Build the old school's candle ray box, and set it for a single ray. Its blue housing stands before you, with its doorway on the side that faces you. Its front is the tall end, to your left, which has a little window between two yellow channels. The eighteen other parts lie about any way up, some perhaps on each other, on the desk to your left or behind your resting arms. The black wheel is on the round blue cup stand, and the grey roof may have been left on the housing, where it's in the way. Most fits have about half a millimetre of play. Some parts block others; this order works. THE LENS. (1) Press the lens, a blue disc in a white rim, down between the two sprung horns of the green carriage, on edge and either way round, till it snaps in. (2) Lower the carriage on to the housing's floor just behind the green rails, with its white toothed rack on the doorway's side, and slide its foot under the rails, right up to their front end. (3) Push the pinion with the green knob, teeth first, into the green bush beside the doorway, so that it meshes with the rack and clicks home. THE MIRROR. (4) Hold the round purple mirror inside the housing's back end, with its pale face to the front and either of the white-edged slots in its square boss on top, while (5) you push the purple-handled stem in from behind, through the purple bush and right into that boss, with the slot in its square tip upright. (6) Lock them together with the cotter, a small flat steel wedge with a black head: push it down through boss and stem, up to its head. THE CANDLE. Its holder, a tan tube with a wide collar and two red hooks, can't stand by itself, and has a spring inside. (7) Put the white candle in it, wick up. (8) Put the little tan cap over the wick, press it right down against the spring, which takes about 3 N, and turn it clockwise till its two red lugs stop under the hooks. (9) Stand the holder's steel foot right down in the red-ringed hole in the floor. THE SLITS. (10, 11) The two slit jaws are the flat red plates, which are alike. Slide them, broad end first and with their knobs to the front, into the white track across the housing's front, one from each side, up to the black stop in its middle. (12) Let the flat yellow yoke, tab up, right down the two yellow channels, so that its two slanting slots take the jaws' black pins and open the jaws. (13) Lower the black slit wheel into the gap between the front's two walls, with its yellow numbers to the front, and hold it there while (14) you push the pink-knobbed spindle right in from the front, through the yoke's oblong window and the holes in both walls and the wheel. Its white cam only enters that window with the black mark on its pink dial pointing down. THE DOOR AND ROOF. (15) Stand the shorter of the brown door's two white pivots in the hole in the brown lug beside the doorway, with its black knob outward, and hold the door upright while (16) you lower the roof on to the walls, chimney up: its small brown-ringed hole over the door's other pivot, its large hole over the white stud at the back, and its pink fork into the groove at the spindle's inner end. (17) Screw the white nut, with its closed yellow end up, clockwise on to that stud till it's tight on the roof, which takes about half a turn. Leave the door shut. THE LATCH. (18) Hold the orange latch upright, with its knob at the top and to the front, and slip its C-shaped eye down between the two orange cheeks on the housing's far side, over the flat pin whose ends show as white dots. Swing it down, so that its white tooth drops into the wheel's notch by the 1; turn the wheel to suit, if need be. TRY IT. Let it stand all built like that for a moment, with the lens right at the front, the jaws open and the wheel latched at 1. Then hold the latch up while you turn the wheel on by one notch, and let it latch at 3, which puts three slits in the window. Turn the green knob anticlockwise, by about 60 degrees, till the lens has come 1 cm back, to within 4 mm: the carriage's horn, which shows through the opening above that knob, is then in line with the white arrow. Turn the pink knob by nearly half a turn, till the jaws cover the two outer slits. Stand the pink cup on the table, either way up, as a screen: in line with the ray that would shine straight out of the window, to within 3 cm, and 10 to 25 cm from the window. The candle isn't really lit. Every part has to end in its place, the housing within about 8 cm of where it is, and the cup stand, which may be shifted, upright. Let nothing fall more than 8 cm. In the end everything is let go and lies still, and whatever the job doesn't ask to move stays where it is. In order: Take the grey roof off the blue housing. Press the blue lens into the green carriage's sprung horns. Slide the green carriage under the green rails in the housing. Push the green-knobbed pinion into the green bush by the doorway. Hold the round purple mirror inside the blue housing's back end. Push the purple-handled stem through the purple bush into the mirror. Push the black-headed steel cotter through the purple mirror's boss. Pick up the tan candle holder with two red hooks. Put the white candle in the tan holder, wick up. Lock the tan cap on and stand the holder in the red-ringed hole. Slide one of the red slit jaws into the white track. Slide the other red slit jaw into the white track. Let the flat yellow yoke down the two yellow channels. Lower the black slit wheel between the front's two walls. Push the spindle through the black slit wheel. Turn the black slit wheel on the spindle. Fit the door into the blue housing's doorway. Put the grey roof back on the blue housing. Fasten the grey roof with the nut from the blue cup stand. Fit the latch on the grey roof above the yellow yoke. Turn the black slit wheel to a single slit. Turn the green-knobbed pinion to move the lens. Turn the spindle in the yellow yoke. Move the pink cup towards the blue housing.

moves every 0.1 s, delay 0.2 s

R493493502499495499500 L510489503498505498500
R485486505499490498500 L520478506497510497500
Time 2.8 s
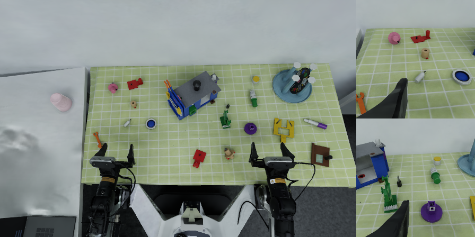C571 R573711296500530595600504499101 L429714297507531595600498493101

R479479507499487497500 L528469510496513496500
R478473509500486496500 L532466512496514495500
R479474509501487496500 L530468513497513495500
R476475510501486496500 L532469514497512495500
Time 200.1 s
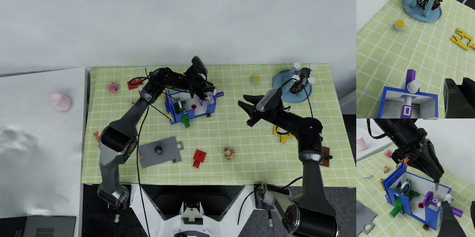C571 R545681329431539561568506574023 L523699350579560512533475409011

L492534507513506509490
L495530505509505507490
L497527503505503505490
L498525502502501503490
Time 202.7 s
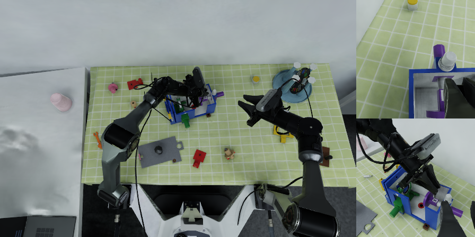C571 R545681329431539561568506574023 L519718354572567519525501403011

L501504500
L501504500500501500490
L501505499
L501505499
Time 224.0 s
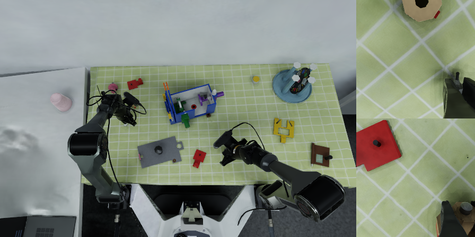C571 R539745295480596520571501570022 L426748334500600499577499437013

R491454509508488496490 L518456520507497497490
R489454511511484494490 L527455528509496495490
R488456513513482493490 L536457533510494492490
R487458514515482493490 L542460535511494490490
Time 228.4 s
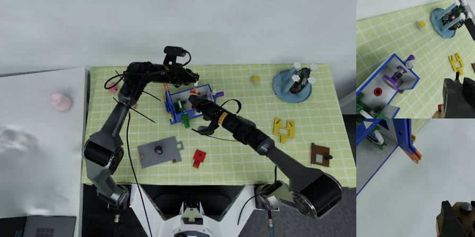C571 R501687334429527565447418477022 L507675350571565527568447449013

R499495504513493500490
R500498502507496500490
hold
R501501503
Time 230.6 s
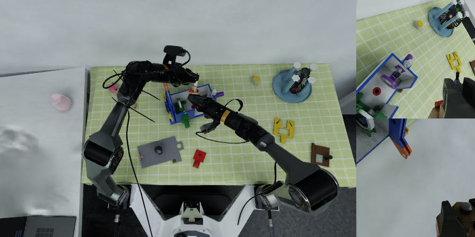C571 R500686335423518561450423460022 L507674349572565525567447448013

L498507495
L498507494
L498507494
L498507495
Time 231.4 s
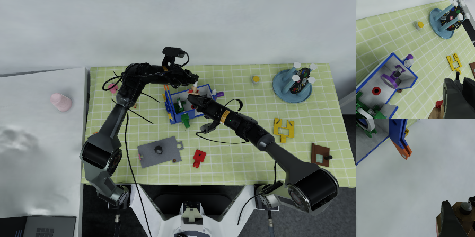C571 R500686335423519560450424459022 L506675348572564527567446449013

L499507495497502502490
L499506496498501502490
L499506497
L499505497
L499505497
L499504497
L500504497
L500503498
L500503498
R501499501 L500503498
R501499501 L500502498
R501499501 L500502498
R501498501 L500502499
R501498502 L500502499
R501499502
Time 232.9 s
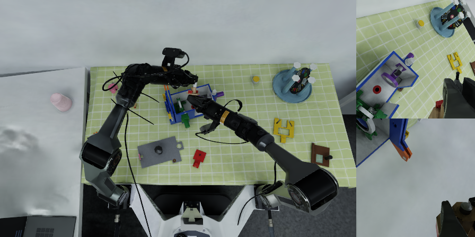C571 R500687334422519560450424459022 L506676348572565526567446449013

R501499501
R501499501
R501499501
R501499501 L499501501
L498501502498500501490
L497501504
L497501505
L497501505
L497501504
L498501504
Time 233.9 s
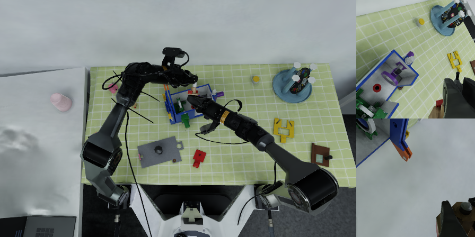C571 R500687334422519560450424459022 L506676348571566525568446450013

L498500504
L498500504
L499500504
L499500503
L499495505
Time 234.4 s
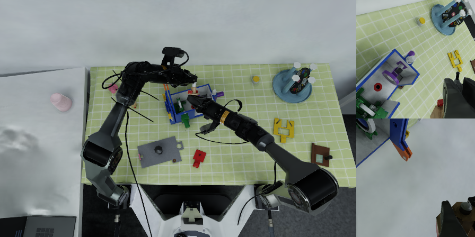C571 R500686334422519560450424459022 L505677348571567524568446450013

R498501498 L499493507503498498490
R498501498 L499493507503498498490
R498501498 L499494507502498498490
R498502497 L499495506
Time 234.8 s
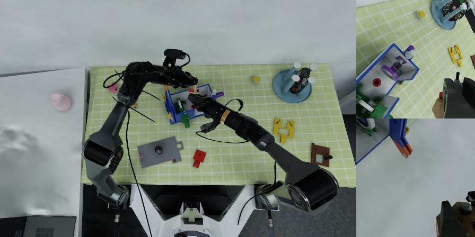C571 R501686335423518561450423460022 L506678347570568521567446450013

R498503497 L499496505
R498503497 L499496504
R498503497 L499497504
R499503497 L499497504
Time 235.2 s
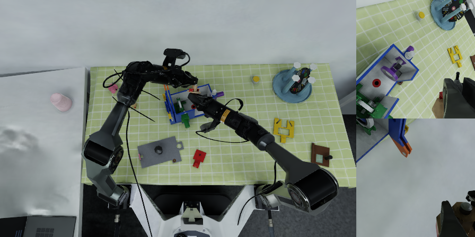C571 R501686335423518561450423460022 L506678347571568521567445450013

R499503497 L499496505
R499502497 L500495506
R499502498 L500495506
R499502498 L500494507
R499502498 L500494507
R499502498 L501495506
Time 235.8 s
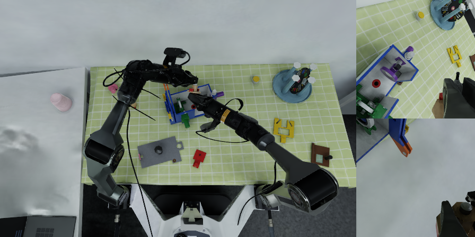C571 R501686335423518561450423460022 L506677348571567521567445450013

R499501498 L501496504
L502497502
L504497500
R499503500 L506496497500501499490
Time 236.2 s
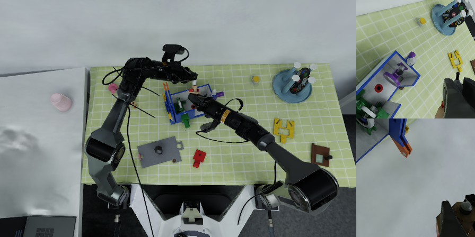C571 R501685335423518561450424459022 L505676351571567524568446450013

R499502500 L507496495
L507497494
L507497494
L507497494
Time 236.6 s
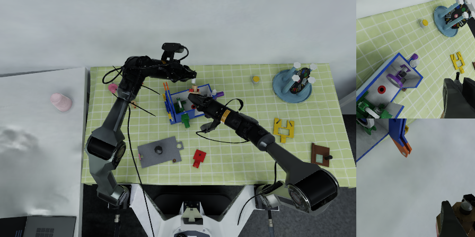C571 R501685335423518561450424459022 L505676352570567524568446450013

L507497494
L505497495
L505497495
L504497496
L503498497
L501498498
L500498499
hold
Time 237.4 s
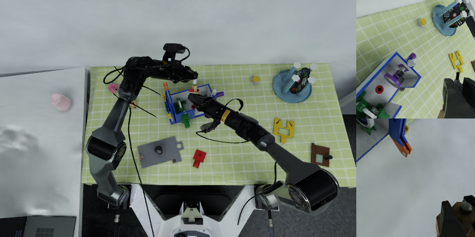C571 R501685335423518561450424459022 L506676351571567523568446450013

hold
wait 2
L501500498
L502500495500501500490
L502500495
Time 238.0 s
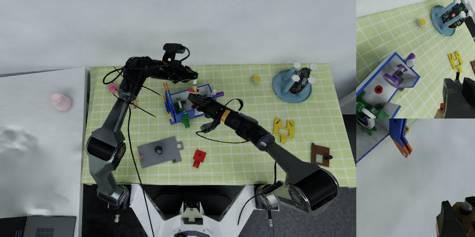C571 R501686335423518561450424459022 L506675351571567523568446450013

L502501496500501501490
L501502497
L501502498499501501490
L500503497
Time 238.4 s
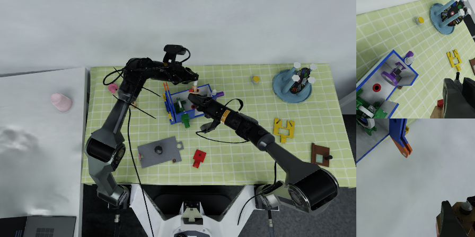C571 R501686335423518561450424459022 L506675349571567523567445450013

L500504496
L499505495
L499506493
L500506494
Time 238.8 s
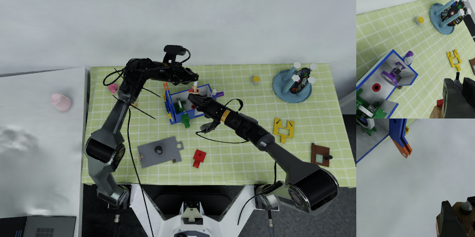C571 R501686335423518561450424459022 L506675349571567523567445450013

L501505495
L501505495
L501504495
L502504495
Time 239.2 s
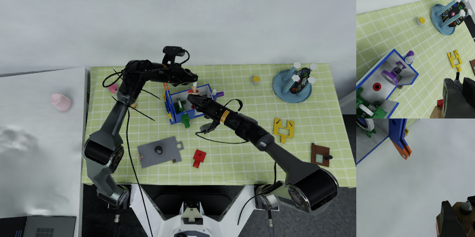C571 R500686335423518561450424459022 L506676349571566524568445451013

L502504495
L501504495
L501504495
L501504496
L502502497
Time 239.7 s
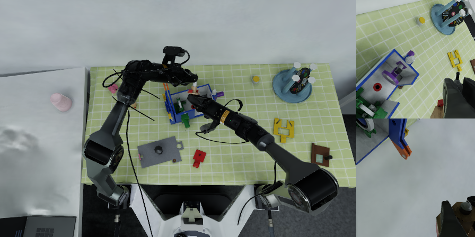C571 R500686335423518561450424459022 L506676349571567524568446450013

L502500499
L501498501
L501498501
L501498501
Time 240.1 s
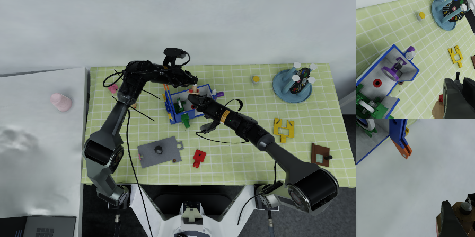C571 R500686335423518561450424460022 L506677347570568521568446450013

L501498501
L501498501
L501498501
L501498501
L501498501
hold
L501499501501499499514
L501499500501499499508
hold
L496501503
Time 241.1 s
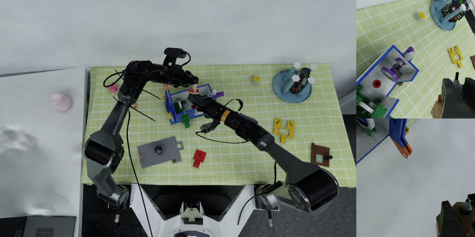C571 R501686335423518561450423460022 L506677347571568521567446449019

L496500502
L497500502
L497500502
L493497501
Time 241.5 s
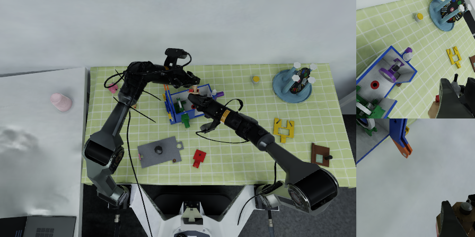C571 R501686335423518561450423460022 L507677347571567522567446449021

L490495500
L485489496
L480485493
L484490494
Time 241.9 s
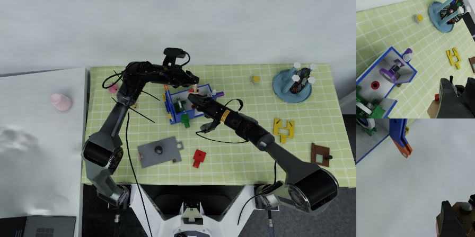C571 R501686335423518561450423460022 L506675347571566523567445450020

L490495496
L496499499
L498500499
L498499499
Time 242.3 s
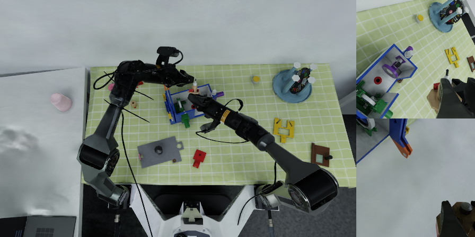C571 R501686335423518561450423460022 L501672346571566523567445450020

L498500499
hold
hold
hold
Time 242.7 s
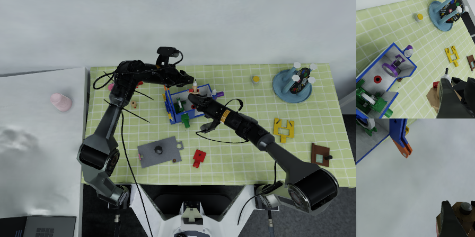C571 R501686335423518561450423460022 L501672345571567522567445450020

hold
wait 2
L488510504500499504500
L477519508500498507500
L479518506500498507500
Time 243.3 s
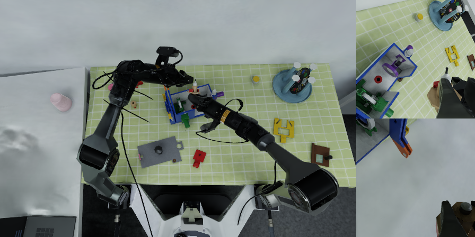C571 R501686335423518561450423460022 L501672345571567522567446450020

L476524505500498508504
L472527504500498509500
L470529505500498510500
L467530507500497510506
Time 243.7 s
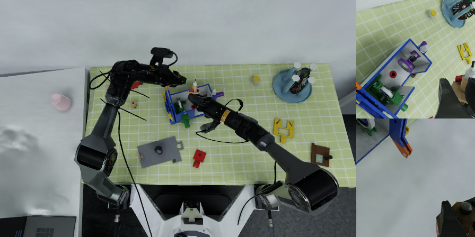C571 R501686335423518561450423460022 L493677347566572524572451451023

L467531506500497510506
L468530505501498510500
L468531504501498511506
L467532503500498511506
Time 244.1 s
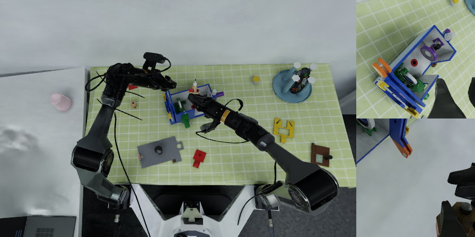C571 R501686335423518561450423460022 L483687348557579524577458452029

L468531503500498511500
L468532503499498511506
L468533503499498511506
L469533503499498510500
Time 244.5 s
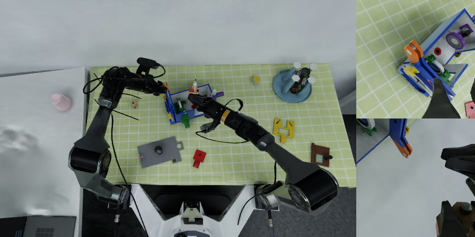C571 R501686335423518561450423460022 L473696349548585524582467453036

L468534504500498510506
L467534505500498511506
L468533505500498510500
L467534506499497510500
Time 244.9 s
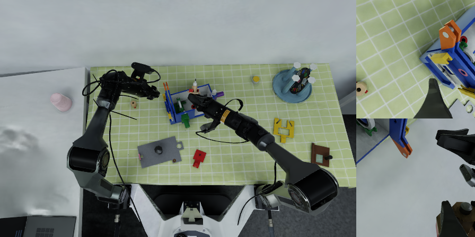C571 R501686335423518561450423460022 L463706349538590523586475455045

L466536506499497510500
L467535505499497510500
L466535504499498510500
L465534504499498510500
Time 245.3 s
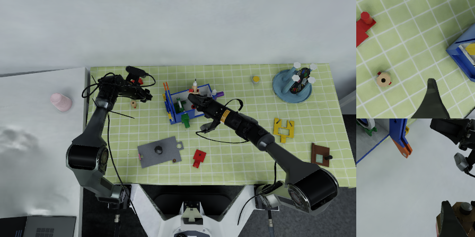C571 R501686335423518561450423460022 L452715351528593524589484457046

L467532504499498509500
L476524503499499506500
L480521501500499505500
L482519500500500505500
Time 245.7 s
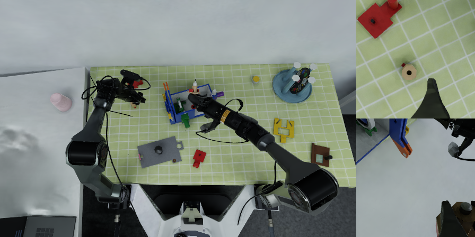C571 R501686335423518561450423460022 L442724352519595524591492459046

L483519500499500505500
L485517500499500505500
L487516500499499504500
L489514499499499503500
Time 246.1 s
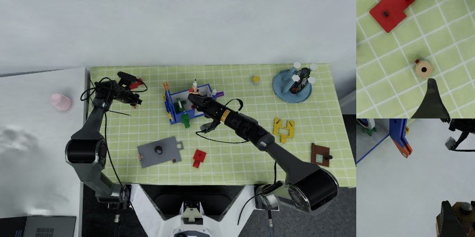C571 R501686335423518561450423460022 L437728353515596525591496459046

L490513499
L491513499499500503500
L491513499499500503500
L492513499499500503500
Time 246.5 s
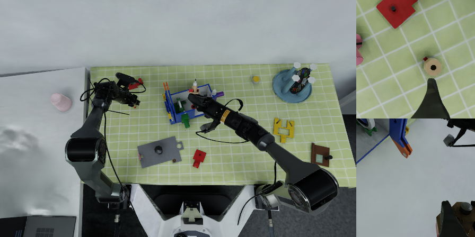C571 R501686335423518561450423460022 L434730353512596525592498460046

L494511498
L496509498
L497508498
L497507499
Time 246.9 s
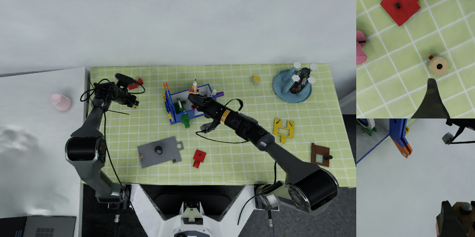C571 R501686335423518561450423460022 L432731353511596524591500460046

L497507499
L498507498
L498506498
L499504499
hold
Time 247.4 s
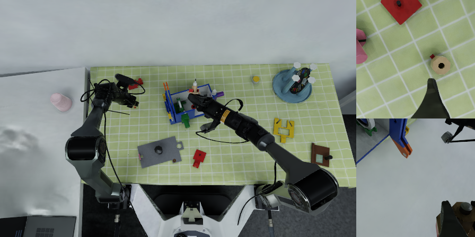C571 R501686335423518561450423460022 L431733353510597524591501459046

hold
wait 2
L500510503500503499500
L499518506499505499500
L499516505499505499500
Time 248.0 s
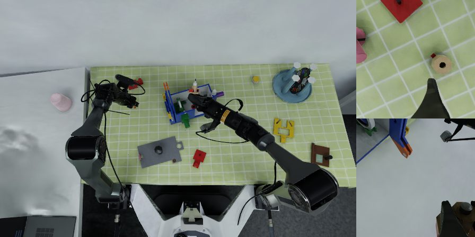C571 R501686335423518561450423460022 L431733353510597524591501459046

L501515505499504499500
L501513506500504499500
L501512507500504499500
L501508507501503499500
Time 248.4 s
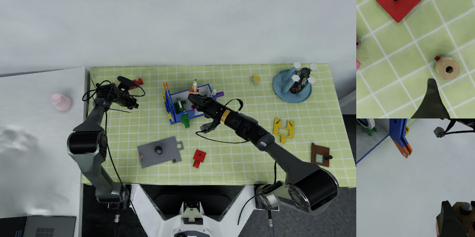C571 R501686335423518561450423460022 L430740353511597521589500454046

L502505507
L503504507
L504504507
L504504506
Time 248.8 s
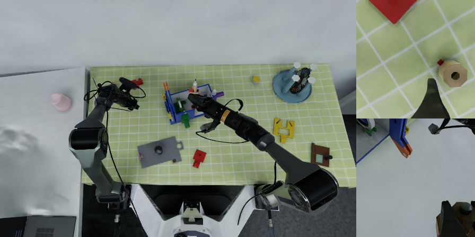C571 R501686335423518561450423460022 L430744354512597520587499451046

L504504505
L504504505
L504502504
L504500503
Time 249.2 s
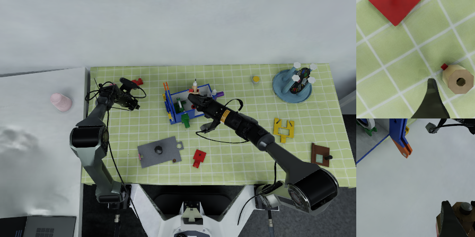C571 R501686335423518561450423460022 L430746355512597520588500452046

L504498502
L504498502
L504498502
L504498502
L502499502
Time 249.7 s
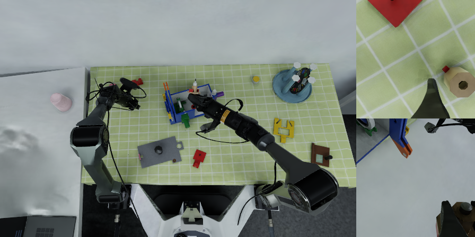C571 R501686335423518561450423460022 L430747356512597521588499452046

L501499501
hold
hold
L501499501
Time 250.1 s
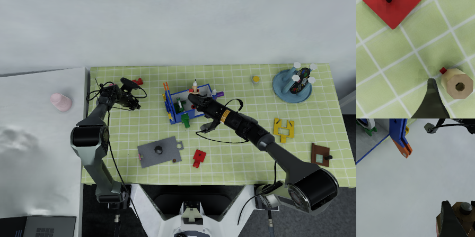C571 R501686335423518561450423460022 L431747356513597521588499452046

L501498502
L501498502
hold
L500500499499500500468
L500501499499500500468
L500501498499500500482
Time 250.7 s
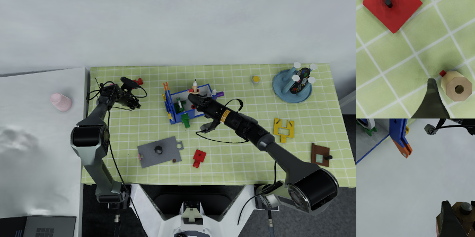C571 R501686335423518561450423460022 L432746357513597522587500451039

L500501498499500500489
L500501498499500500489
L500501498499500500489
L500501498
L500501498
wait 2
R508499494 L499491499
R516497488 L499481499
R522495483 L502469498500499499490
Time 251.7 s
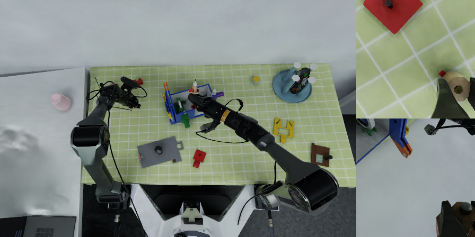C571 R501686335423518561450424460022 L432746357513597522587499451026

R525493482 L505459498501498497490
R522478487500501507490 L517456488499495493490
R520463491500501512490 L528456477497493488490
R515455494500501515490 L534465473496492486490
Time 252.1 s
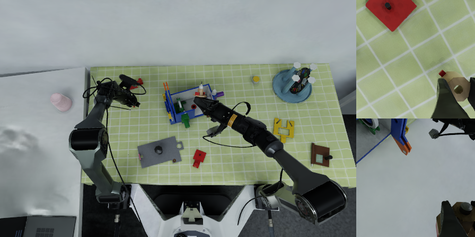C571 R507683330423517561450423459022 L433738355514597519588497452026

R511453495500501516490 L535473471496492485490
R509452497501501515490 L533481471495492486490
R507466498501501511490 L522488481497494490490
R507466498501500511490 L522487482498494490490
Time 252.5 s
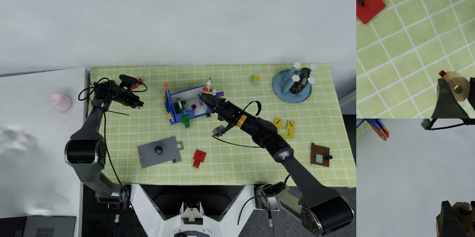C571 R511670328422505562462417459022 L442727347526595517590483460026

R508462497501500512490 L525484480498493489490
R509454497501500515490 L530481476497492487490
R507465497501500511490 L522485483498494491490
R507465495501499511490 L522484483499494491490
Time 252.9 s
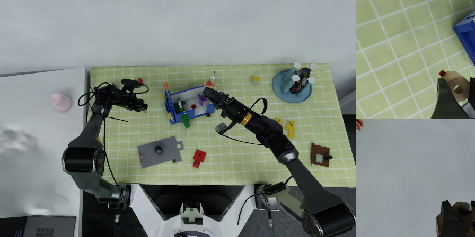C571 R513659328422495562473413458022 L450723341535592516590472467026

R509462494501499512490 L524482481499493490490
R510454492502498514490 L529479478499492488490
R508465494502499511490 L521484485499494490490
R508465492501498511490 L522483486499494490490
